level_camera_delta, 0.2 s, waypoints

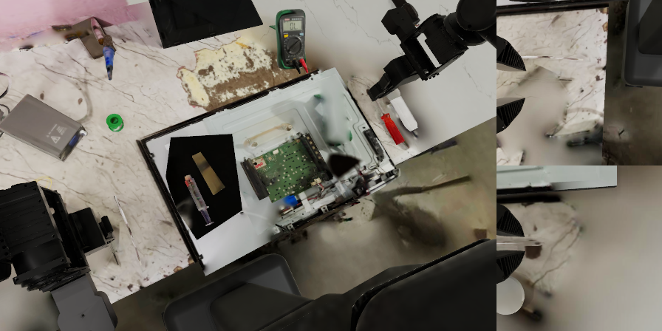R 498 689 431, 1 100 0, 90 0 43, 16. L -141 586 29, -2 100 3, -89 0 -46, 31. Camera 713, 20 94 29, 98 -21 0

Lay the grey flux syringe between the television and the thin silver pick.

R499468500500500500502 L559512531499501499502
